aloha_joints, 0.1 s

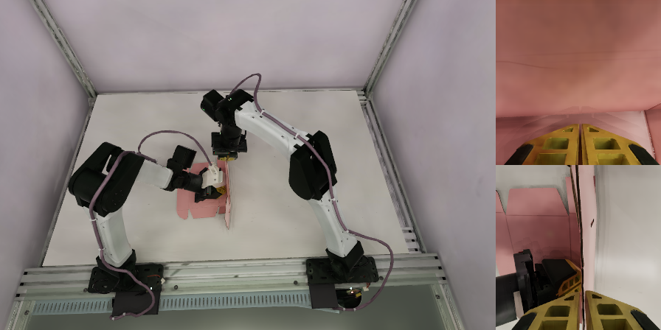R joints 43 128 122 -77 -6 40, 329 20 131, 1 16 -99, 5 -99 -16, 1. L joints -26 109 43 8 47 49, 269 37 16, -1 -81 -59, -100 0 1, 0. Camera -179 -23 900, 53 -3 -85, -4 -100 1
[-0.456, 1.907, 0.751, 0.132, 0.815, 0.864, 0.00, 0.745, 2.230, 2.122, -1.345, -0.104, 0.690, 0.01]

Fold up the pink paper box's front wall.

[-0.466, 1.908, 0.756, 0.114, 0.778, 0.863, 0.00, 0.736, 2.232, 2.122, -1.357, -0.084, 0.721, 0.00]
